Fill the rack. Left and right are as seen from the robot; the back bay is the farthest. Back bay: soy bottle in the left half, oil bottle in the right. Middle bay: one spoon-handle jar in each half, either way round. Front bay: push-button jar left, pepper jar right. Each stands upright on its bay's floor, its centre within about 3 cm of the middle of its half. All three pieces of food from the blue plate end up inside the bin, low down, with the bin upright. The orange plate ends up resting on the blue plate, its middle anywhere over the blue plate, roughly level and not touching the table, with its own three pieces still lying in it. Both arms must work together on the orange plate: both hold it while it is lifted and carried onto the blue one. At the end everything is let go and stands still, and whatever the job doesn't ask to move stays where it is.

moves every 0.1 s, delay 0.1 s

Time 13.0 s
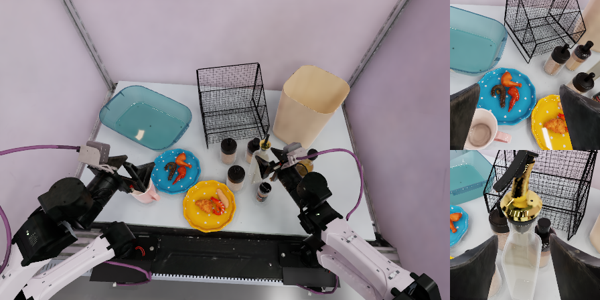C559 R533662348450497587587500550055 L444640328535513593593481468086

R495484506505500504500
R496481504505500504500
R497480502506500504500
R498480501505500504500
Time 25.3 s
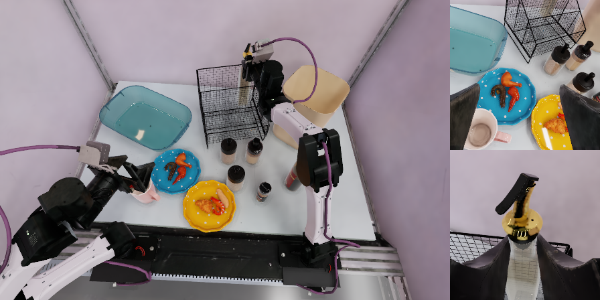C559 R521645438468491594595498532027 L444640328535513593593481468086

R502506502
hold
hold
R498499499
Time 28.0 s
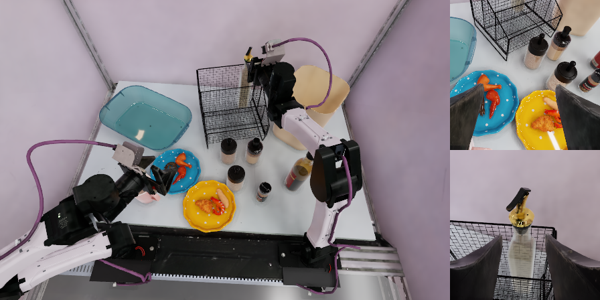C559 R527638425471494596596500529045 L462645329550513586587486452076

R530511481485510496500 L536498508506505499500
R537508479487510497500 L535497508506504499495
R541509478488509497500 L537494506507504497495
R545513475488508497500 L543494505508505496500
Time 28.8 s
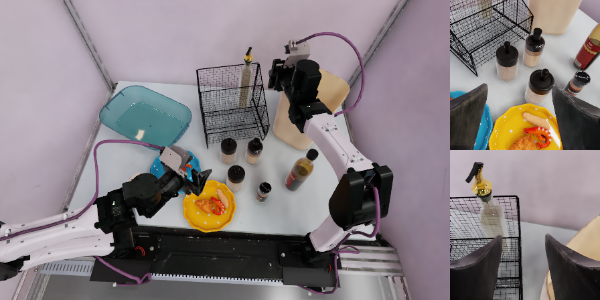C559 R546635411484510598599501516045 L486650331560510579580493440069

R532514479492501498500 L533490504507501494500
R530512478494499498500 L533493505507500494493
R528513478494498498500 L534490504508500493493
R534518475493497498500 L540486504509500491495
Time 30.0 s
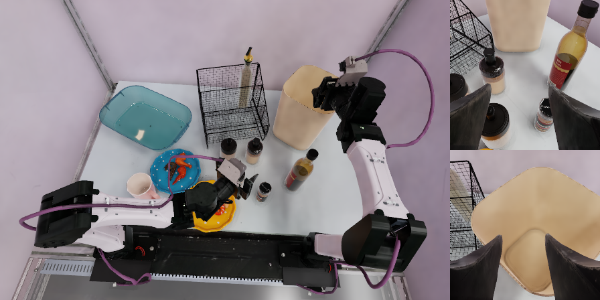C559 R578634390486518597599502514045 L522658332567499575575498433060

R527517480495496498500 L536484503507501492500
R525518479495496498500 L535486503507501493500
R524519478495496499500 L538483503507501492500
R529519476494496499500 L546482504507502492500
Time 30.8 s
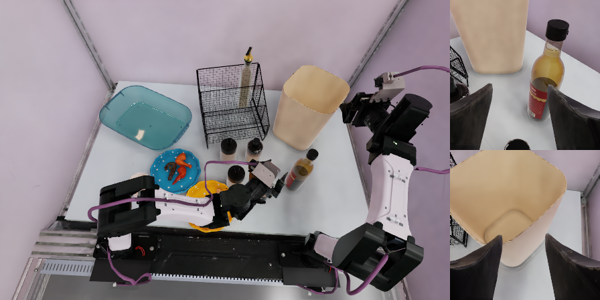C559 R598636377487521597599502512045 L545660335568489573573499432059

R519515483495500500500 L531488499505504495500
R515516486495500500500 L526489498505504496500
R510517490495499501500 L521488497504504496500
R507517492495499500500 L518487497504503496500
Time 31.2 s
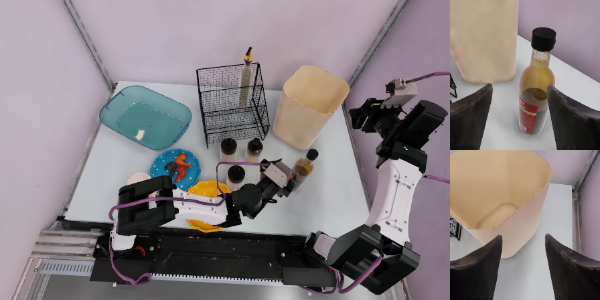C559 R604636371490522597600501510045 L553661336568486572572500431059

R506515493496500500500 L516488497504503496500
R506515494496501500500 L516488497504503497500
R506515494496501500500 L515489497503503497500
R507516494496502501500 L515489497503503497500
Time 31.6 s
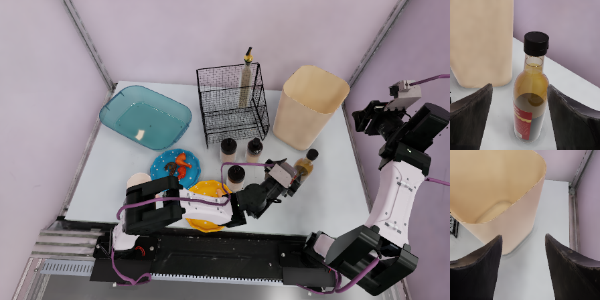C559 R606636369492523597600500508045 L556661336569484571572500430059

R508517494495502501500 L515489497503503497500
R506517496495501501500 L512490497503503498500
R504517497495500501500 L509491497503503498500
R503516499496500501500 L507490496503503498500
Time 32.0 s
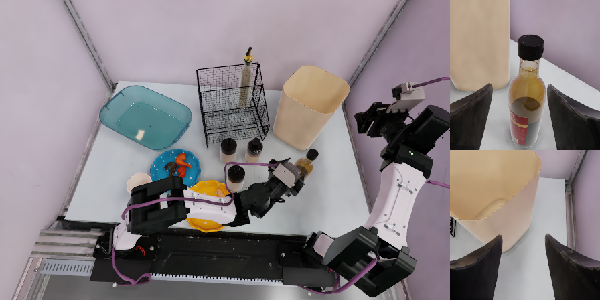C559 R607636368494524597600500506045 L559661336569483570571500430059

R502515499496500501500 L506489496502503498500
R502514499497500501500 L506489497502502498500
R502514499497500501500 L506490497502502498500
R502513500497500501500 L505491497502502498500
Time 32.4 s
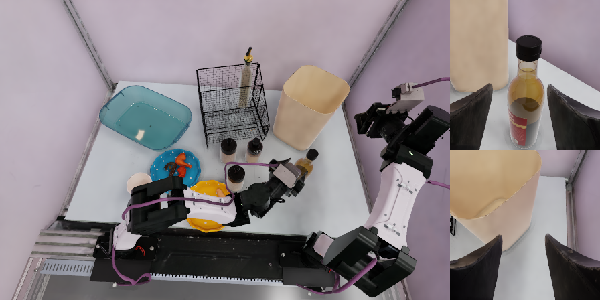C559 R607638368494525597600501506045 L559660336570482570571500429059

R502508500 L503495497
R501504501 L502498498
R501504501
R500504501
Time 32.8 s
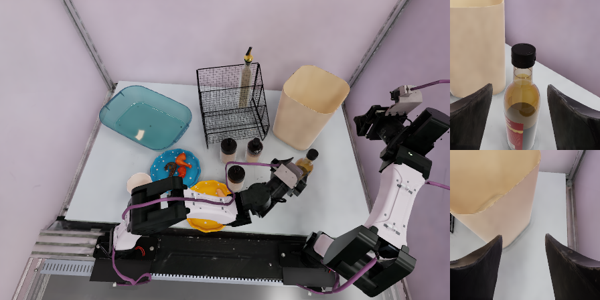C559 R608639367494526596600501506045 L560658335571481568569501428059

R500503502
R500503501
R500503501
hold
hold
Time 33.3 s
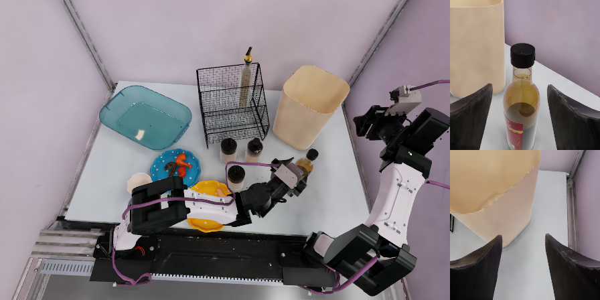C559 R608640368494527596600501506045 L560658335571481568569501428059

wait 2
L505503505
L510505509
L515508514
L516511515
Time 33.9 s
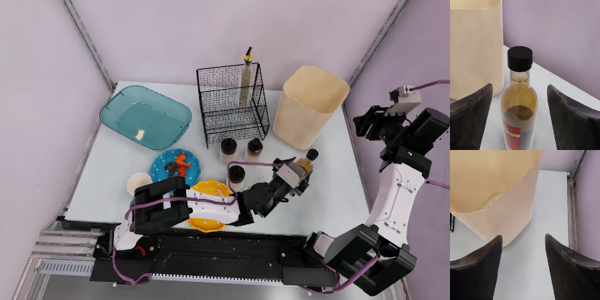C559 R608640367493527596600502506045 L563658336571480568569500428059

L514511516
L511510518
L508510518
L504509514
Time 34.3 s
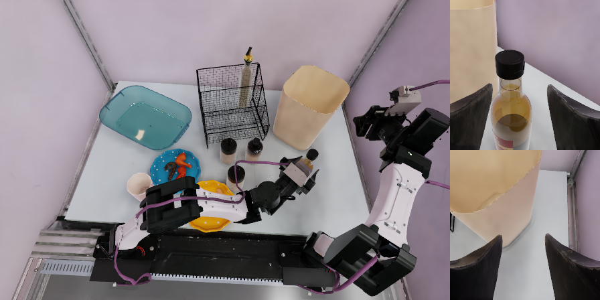C559 R608640367493527596600502506045 L568660338571478567569500427059

L503510512498499503500
L503510512498499503500
L504509513498499503500
L504510515498499503500
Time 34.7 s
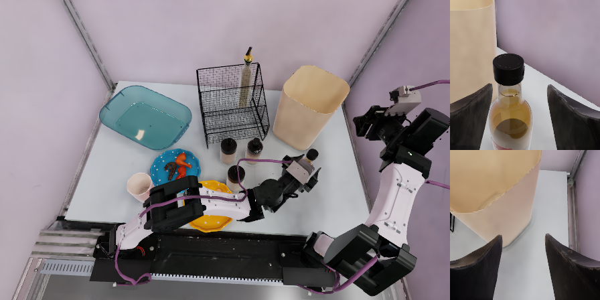C559 R608640368493527596600502506045 L570660340571478567569500427059

L503511515498499503500
L502510513498499503500
L500510510498500503500
L499509508498500502500
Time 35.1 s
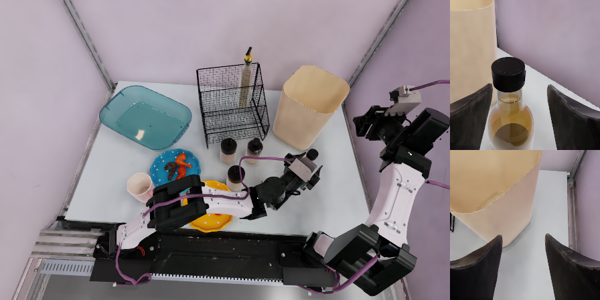C559 R608640368493527596600502506045 L572661342571478567569500427059

L498508507
L497508508
L497508508
L497508507
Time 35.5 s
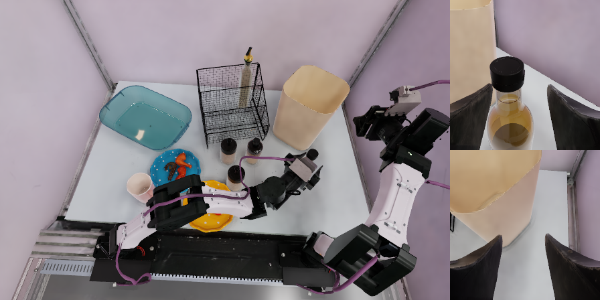C559 R608640368493527596600502506045 L572661342571478567568501427059

L498507505
L500506501
L500505499
L500504499
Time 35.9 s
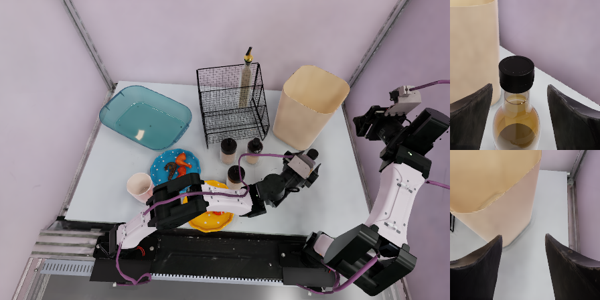C559 R608640368493527596600502506045 L571662344571480568569500428059

L500502499
L500502499
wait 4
L500501499500500501460
L500501499500500501460
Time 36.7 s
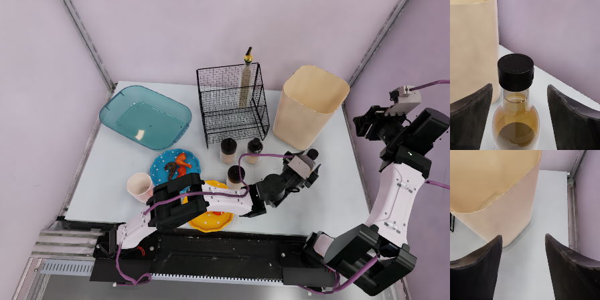C559 R608640368493527596600502506045 L571662344571480567569500427053

L500501499500500501471
L500501499500500501490
L500501499500500501490
L499501499500500501490
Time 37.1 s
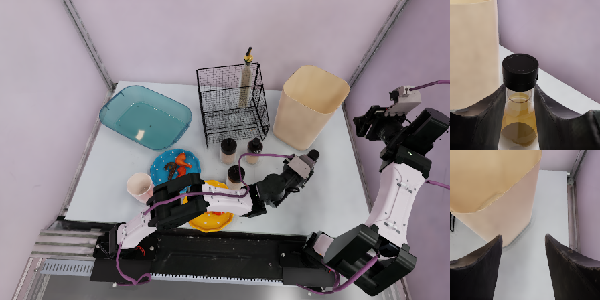C559 R608640368493527596600502506045 L571662344571480567569500427028

L500492499
L500484499
L499463499
L499442499
L493423506
L491425506
L490426505502500492490
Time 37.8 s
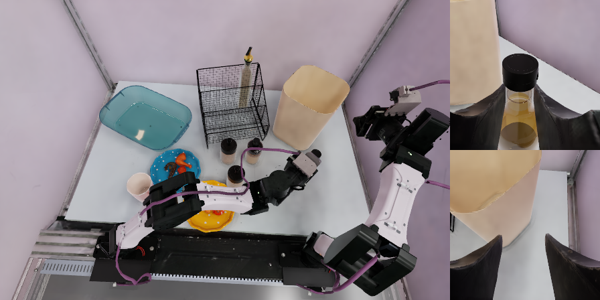C559 R608640368493527596600502506045 L572662344573490568568505427028

L491427505504499487490
L493425504505499484490
L494425502505499483490
L493425502505499482490
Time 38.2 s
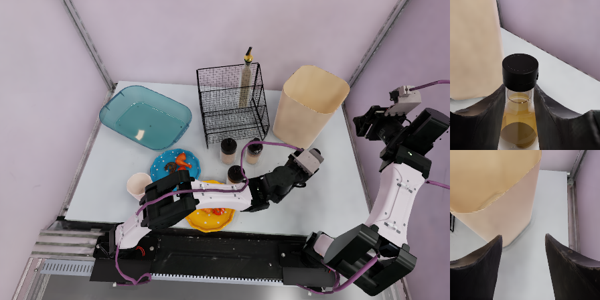C559 R608640368493527596600502506045 L571662345573496568568509427028

L493427502505499482490
L486413509504499484490
L487429508503500488490
L479435517501499493490
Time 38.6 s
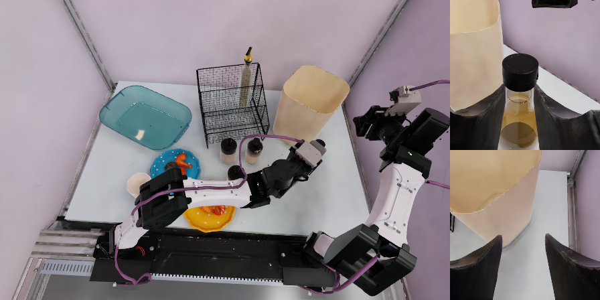C559 R608640368493527596600502506045 L570646346572487568569503428028

L475450524499500500490
L472464531496500506490
L470468535495499508490
L467469536495498508490
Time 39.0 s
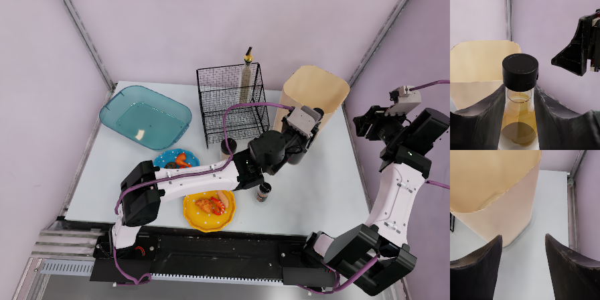C559 R608640368493527596600502506045 L561623355568480570571500430028

L467470535496498507490
L467474535496498506490
L466478537496496506490
L470488534497496506490
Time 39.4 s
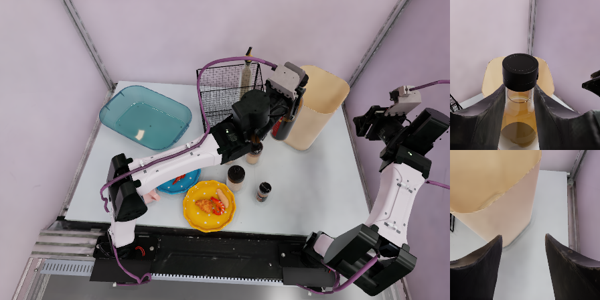C559 R608640368493527596600502506045 L548607368564482575576500435028

L474495531497496506490
L478500527497496505490
L488505518497498505490
L487503520498497504490
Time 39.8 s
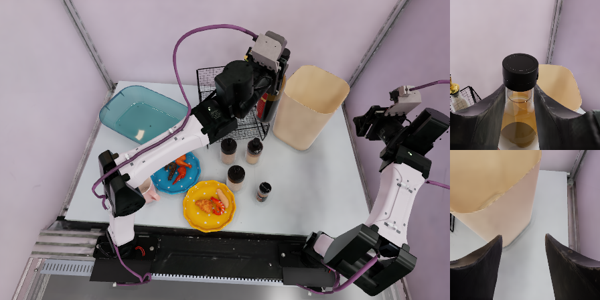C559 R608640368493527596600502506045 L536599379559483579581501441028

L485503523499496503490
L480502529500494503490
L485505527500495502490
L484508529500494502490
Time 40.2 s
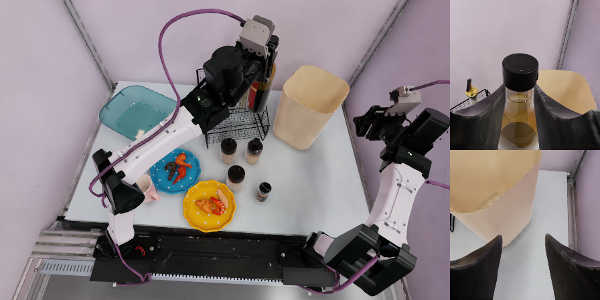C559 R608640368493527596600502506045 L528594385554482582584501445028

L485511531500494503490
L483512534500493504490
L488514531500494504490
L488518535500494504490
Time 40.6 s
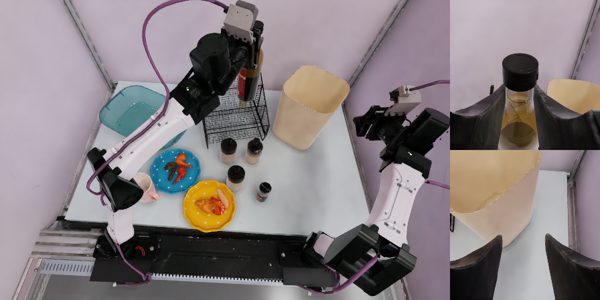C559 R608640368493527596600502506045 L518589392547479586588500452028

L490526538499494504490
L488529544499493504490
L494530540499494505490
L493531542500494504490
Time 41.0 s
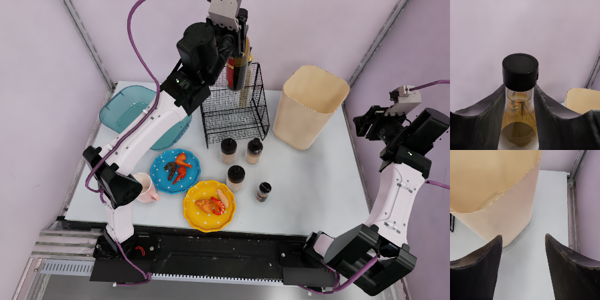C559 R608640368493527596600502506045 L509587400540477589591501459028

L493531542501495503490
L489530545502494502490
L493530540501495502490
L494535540501496503490
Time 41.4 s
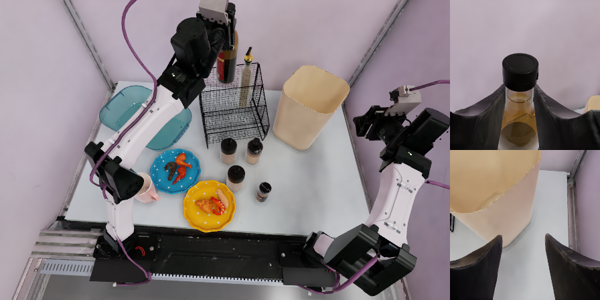C559 R608640368493527596600502506045 L501589409533476591594501466028

L499537536500497503490
L501537535501498503490
L502541535500498503490
L504545534499498504490
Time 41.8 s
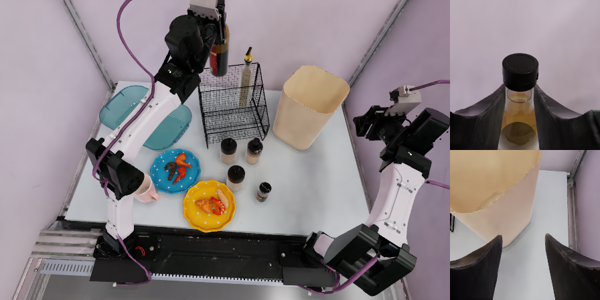C559 R608640368493527596600502506045 L495588415528472592596501471028

L507547531497499504490
L510548529497500505490
L511546527497500505490
L511546526497500504490
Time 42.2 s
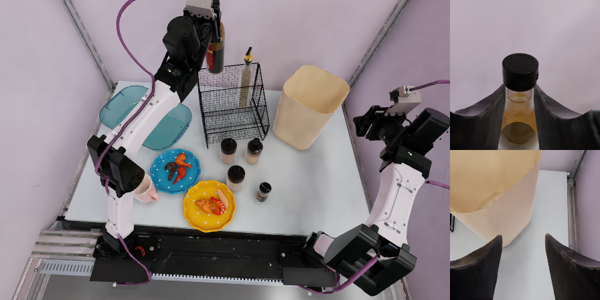C559 R608640368493527596600502506045 L492590419525470592597501474028

L511546526497500504490
L510547526496500504490
L511547526496500505490
L512545524496501505490
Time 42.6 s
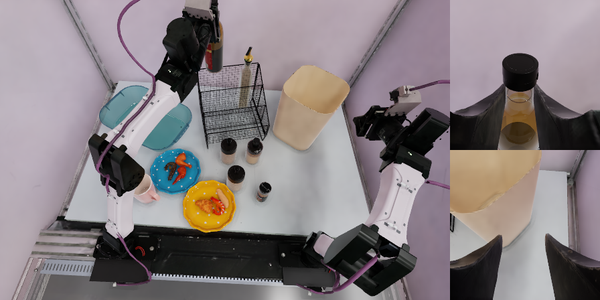C559 R608640368493527596600502506045 L491591420524469592597501475028

L513544522496501505490
L515543520495501505490
L515543520495501505490
L515543520495501504490
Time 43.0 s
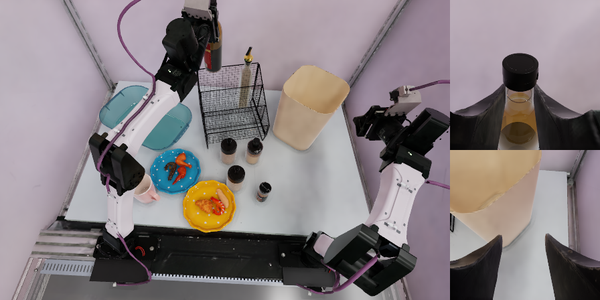C559 R608640368493527596600502506045 L490592421524469592597501475028

L515543520495501505490
L514541518495501504490
L511533513496501504490
L506516505498501502490
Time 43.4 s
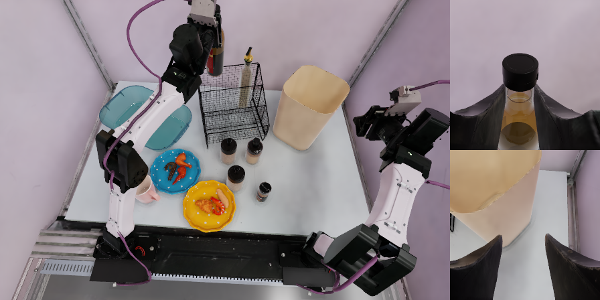C559 R608640368493527596600502506045 L493601426525473593597503475028

L501496498
L498482494504500498490
L497481494504500498490
L497484494503500498490
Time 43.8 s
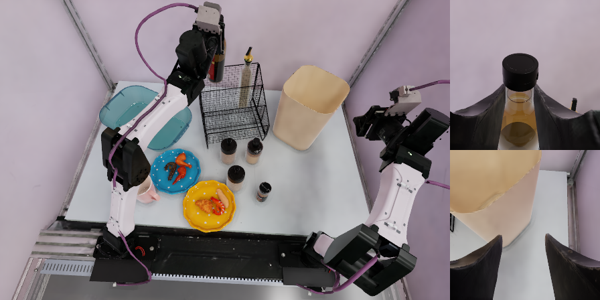C559 R608640368493527596600502506045 L495607428526476593596505474028

L497485494
L498486494
L497487495
L497487495
L498487495
L498488495
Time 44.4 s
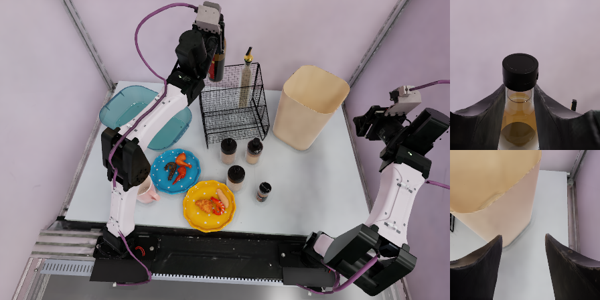C559 R608640368493527596600502506045 L495606428526475593596505474028

L498489495
L498493496
L499497498
L501502501
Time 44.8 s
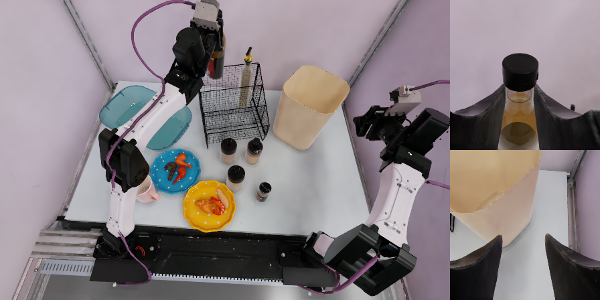C559 R608640368493527596600502506045 L494602426526473593597504474028

L502506502
L502508503
L501509503
L501509503
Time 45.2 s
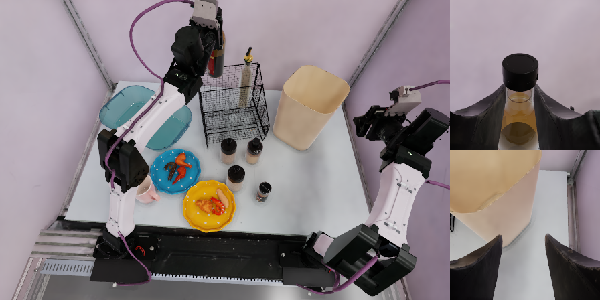C559 R608640368493527596600502506045 L494601426526472592597504474028

L501509503
L502509503
L502509503
L501515506
L500521509
L499528511
L499535513
L498536513498500500490
L497533513498500499490
